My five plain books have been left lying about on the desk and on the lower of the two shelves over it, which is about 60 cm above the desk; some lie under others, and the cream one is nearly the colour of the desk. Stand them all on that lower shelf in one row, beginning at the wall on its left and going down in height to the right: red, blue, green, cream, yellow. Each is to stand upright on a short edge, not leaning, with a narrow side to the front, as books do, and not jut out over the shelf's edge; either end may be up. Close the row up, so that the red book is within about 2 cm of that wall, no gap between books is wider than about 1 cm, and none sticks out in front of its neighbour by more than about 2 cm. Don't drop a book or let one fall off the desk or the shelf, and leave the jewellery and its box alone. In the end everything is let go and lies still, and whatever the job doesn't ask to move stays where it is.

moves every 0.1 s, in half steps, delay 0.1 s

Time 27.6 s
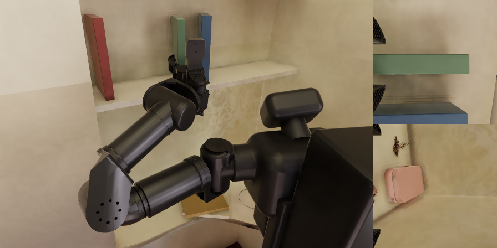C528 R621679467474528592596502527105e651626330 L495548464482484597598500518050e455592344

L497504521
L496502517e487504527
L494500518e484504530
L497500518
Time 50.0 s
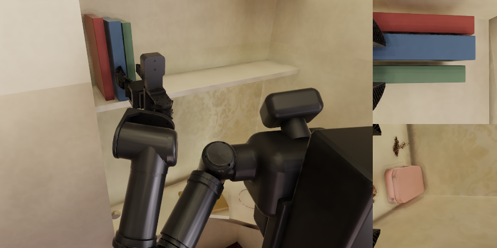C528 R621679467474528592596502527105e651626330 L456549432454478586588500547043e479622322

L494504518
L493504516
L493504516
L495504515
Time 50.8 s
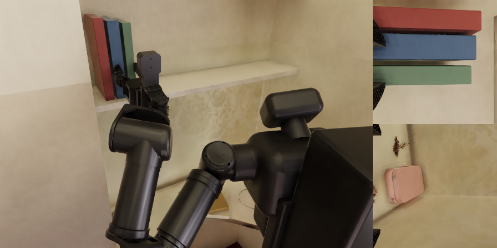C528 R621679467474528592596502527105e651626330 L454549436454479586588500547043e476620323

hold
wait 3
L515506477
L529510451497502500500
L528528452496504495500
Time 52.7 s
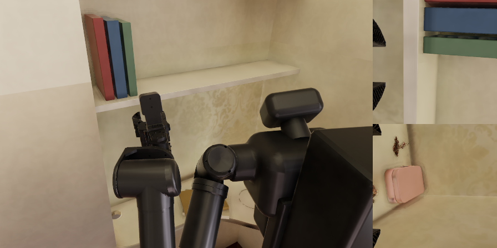C528 R621679467474528592596502527105e651626330 L468589430476509597596491525043e493641324

L510566523488512489500
L511568528487514490500e485522523
L510566531488514492500e481518524
L507562533488512492500
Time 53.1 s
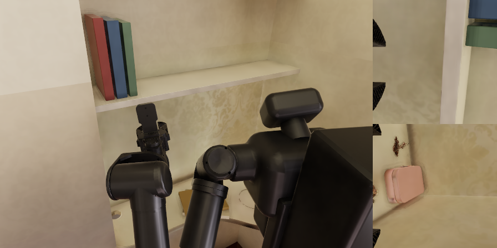C528 R621679467474528592596502527105e651626330 L470603436485520597598487518043e492645328

L509562535488512492500
L507538520492508494500
L510536521493508495500
L508552528488510495500
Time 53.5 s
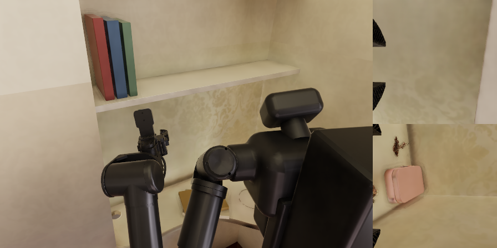C528 R621679467474528592596502527105e651626330 L471613441492527596598483513043e489646330

L512562535486512493500e487496503
L508538522493506495500e497494497
L513540518492504497500
L512554526487506498500
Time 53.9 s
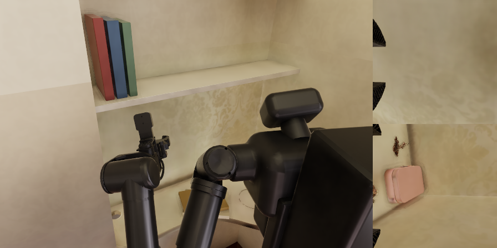C528 R621679467474528592596502527105e651626330 L472623446498534594598481509043e487646331

L517564533485508495500
L513538521492506497500e489488496
L514538520490504498500e489484493
L516554525486502499500
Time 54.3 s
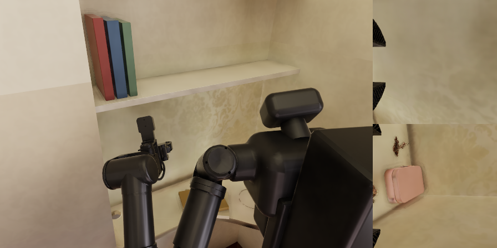C528 R621679467474528592596502527105e651626330 L475635452502543590598480508043e483644332

L525564529485506497500
L517538517492504497500
L518538518490502498500
L519552526487500500500
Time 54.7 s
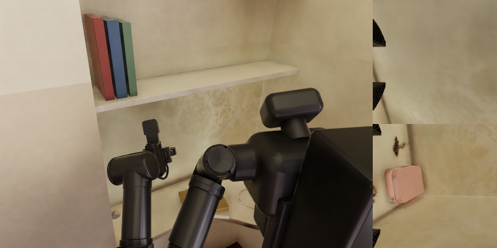C528 R621679467474528592596502527105e651626330 L478643456504550587598480507043e480642333

L531564526486504499500
L520538514492502499500
L522538513492500499500
L527552519489500502500
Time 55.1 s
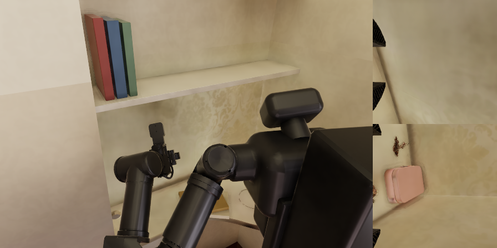C528 R621679467474528592596502527105e651626330 L481653461503556583598481509043e475641336

L537562521486502502500
L525538513493500501500
L525538510493500501500
L529550515491498505500
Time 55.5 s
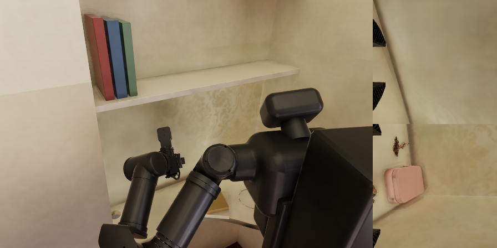C528 R621679467474528592596502527105e651626330 L486663464502562578598483511043e470640340

L540560516488500505500
L529536509493500501500
L526536509494500502500
L527550513492498507500
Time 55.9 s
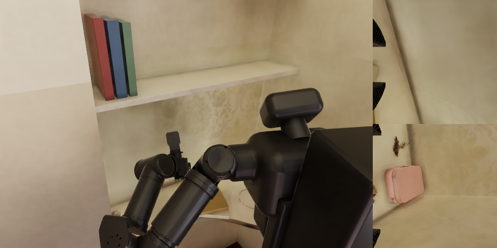C528 R621679467474528592596502527105e651626330 L492672466498567574598488513043e467641345

L542562512490498503500e490522540
L528536508e498520525
L529536507494500502500
L529548509494498508500
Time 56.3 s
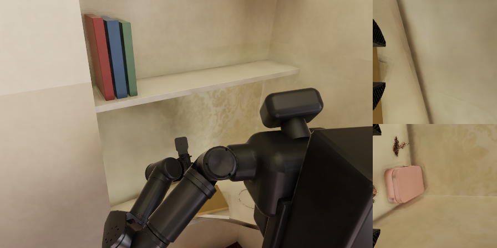C528 R621679467474528592596502527105e651626330 L497682468495571570598492515043e466644352

L539556509491498505500
L528536508
L522526507497500503500
L519526507497498503500
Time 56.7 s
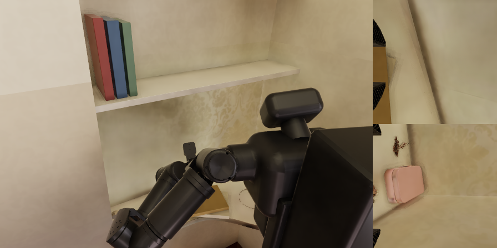C528 R621679467474528592596502527105e651626330 L503691469491574567599496517043e466649358

L521526506496498501500
L515520505
L512516505498500501500
L510514502
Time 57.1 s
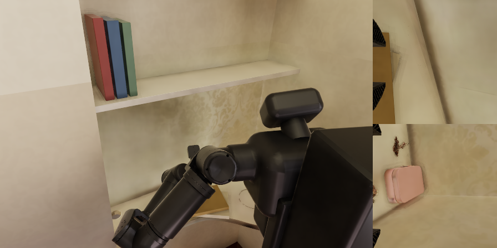C528 R621679467474528592596502527105e651626330 L507696469490576565598498517043e469653361

L507512505500500503500
L507512505497498503500
L508510503
L508508503
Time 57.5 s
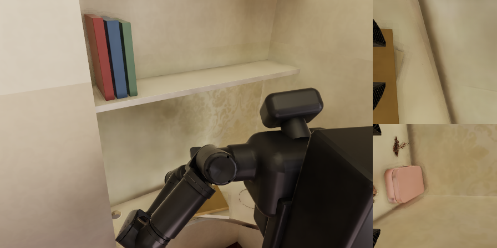C528 R621679467474528592596502527105e651626330 L508699470489576564598499518043e470655362

L503506503
hold
hold
hold
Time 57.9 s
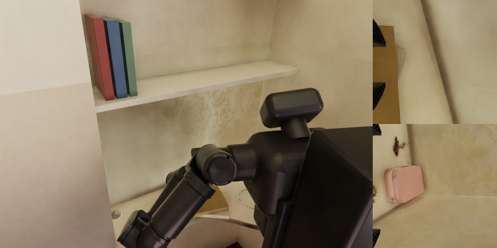C528 R621679467474528592596502527105e651626330 L509699470489576564598499518043e472657365

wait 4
L507512526498498501500
L513526552497494500500
L521530564497494500500
L513518539
L511518538499498498500
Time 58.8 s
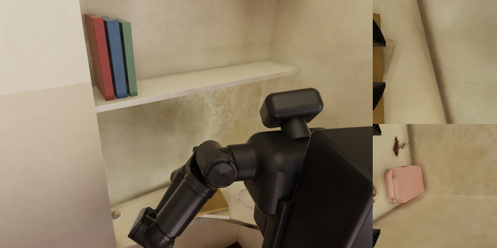C528 R621679467474528592596502527105e651626330 L512704480487578562598500522043e477663374

L510530552497494500500
L513532558497494500500
L508542543
L500554531
